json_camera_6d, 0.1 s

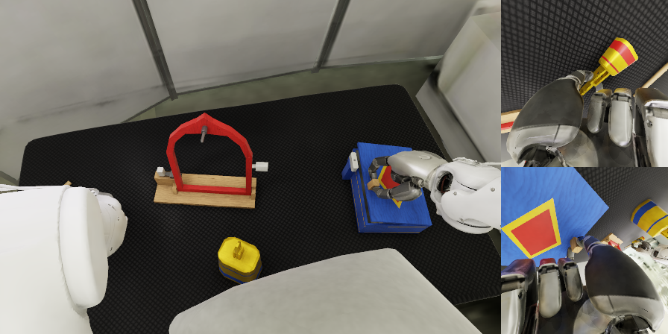R 290 40 740, -34 43 84, -11 87 -49, 16, tips -41 -83 197, -38 -106 196, -20 -77 99, -1 -80 93, 17 -86 82. L -359 138 772, -30 61 73, -56 -73 39, 13, tips -41 86 193, -41 108 194, -21 76 101, -1 78 95, 16 83 83. Camera 780, 0 -47 -88
{"right": {"position": [0.290, 0.040, 0.740], "rotation": [0.934, 0.254, 0.250, -0.105, 0.867, -0.487], "gripper": 0.016, "thumb": [-0.041, -0.083, 0.197], "index": [-0.038, -0.106, 0.196], "middle": [-0.020, -0.077, 0.099], "ring": [-0.001, -0.080, 0.093], "little": [0.017, -0.086, 0.082]}, "left": {"position": [-0.359, 0.138, 0.772], "rotation": [-0.772, 0.291, -0.565, -0.559, -0.734, 0.386], "gripper": 0.013, "thumb": [-0.041, 0.086, 0.193], "index": [-0.041, 0.108, 0.194], "middle": [-0.021, 0.076, 0.101], "ring": [-0.001, 0.078, 0.095], "little": [0.016, 0.083, 0.083]}}

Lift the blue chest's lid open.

{"right": {"position": [0.305, 0.026, 0.715], "rotation": [0.829, 0.355, 0.433, -0.105, 0.858, -0.503], "gripper": 0.000, "thumb": [-0.041, -0.083, 0.197], "index": [-0.038, -0.105, 0.196], "middle": [-0.020, -0.077, 0.099], "ring": [-0.001, -0.080, 0.093], "little": [0.017, -0.086, 0.082]}, "left": {"position": [-0.329, 0.127, 0.753], "rotation": [-0.793, 0.467, -0.393, -0.598, -0.722, 0.348], "gripper": 0.000, "thumb": [-0.041, 0.086, 0.193], "index": [-0.041, 0.108, 0.194], "middle": [-0.021, 0.076, 0.101], "ring": [-0.001, 0.078, 0.095], "little": [0.016, 0.083, 0.083]}}
